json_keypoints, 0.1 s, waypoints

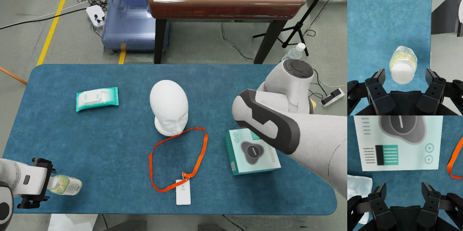R 522 -286 144, 1 0 -100, -16 99 0, 62. L 242 399 182, 0 -1 -100, -100 -1 0, 70. Camera 214 -10 864, 39 2 -92, 5 -100 0
{"right": {"points": [521.0, -286.3, 264.2, 528.8, -326.1, 144.1, 515.8, -245.6, 144.3]}, "left": {"points": [241.7, 399.8, 301.7, 197.1, 398.5, 181.6, 286.7, 399.0, 181.8]}}

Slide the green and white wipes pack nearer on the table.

{"right": {"points": [481.1, -268.1, 295.4, 484.8, -287.4, 175.3, 477.8, -247.2, 175.6]}, "left": {"points": [270.6, 404.5, 336.7, 227.4, 404.3, 216.1, 317.1, 404.6, 217.4]}}
